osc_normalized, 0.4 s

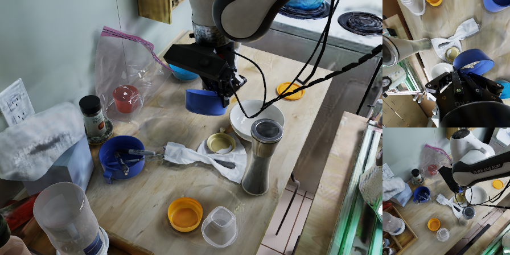R 411 36 134, -17 -3 -98, 96 -22 -16, 5. Camera 163 650 713, 34 -62 -71, -87 -49 1

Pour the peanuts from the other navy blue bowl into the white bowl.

[-0.220, 0.031, 0.003, 0.200, 0.115, -0.368, 1.00]
